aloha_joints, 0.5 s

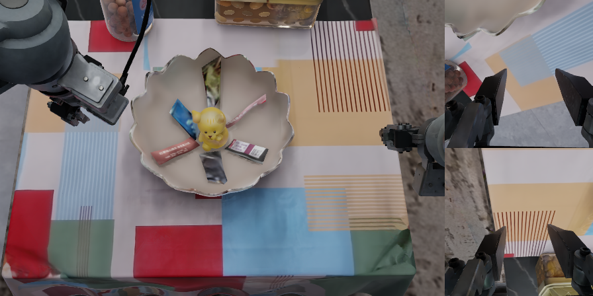R joints 74 17 -98 118 -26 46 -58, 477 -295 144, 46 6 -89, -8 100 3, 43. L joints 104 52 -75 -98 -31 13 66, 517 187 166, 25 -1 -97, -84 50 -22, 47. Camera 149 -1 868, 39 -2 -92, -1 -100 2
[1.807, 0.902, -1.308, -1.719, -0.546, 0.231, 1.149, 0.47, 1.300, 0.297, -1.703, 2.055, -0.457, 0.801, -1.006, 0.42]

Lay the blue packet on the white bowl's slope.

[1.770, 0.850, -1.291, -1.750, -0.525, 0.217, 1.152, 0.47, 1.300, 0.297, -1.703, 2.055, -0.457, 0.801, -1.006, 0.43]
